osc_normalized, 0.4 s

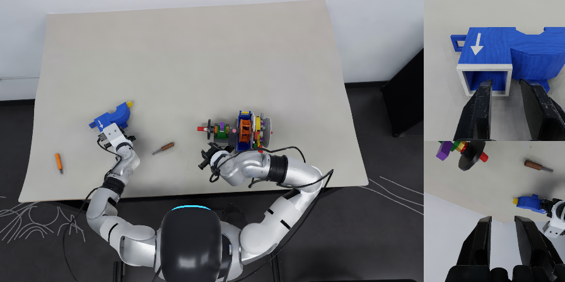R 269 -22 211, 60 37 -71, -68 70 -21, 21. L 395 306 40, 74 48 -47, 54 -84 0, 24. Camera -10 -36 1051, 34 0 -94, -1 -100 -1

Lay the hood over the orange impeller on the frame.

[0.000, 0.000, 0.000, 0.000, 0.000, 0.000, 0.48, 0.043, 0.025, -0.036, 0.000, 0.000, 0.000, 0.38]
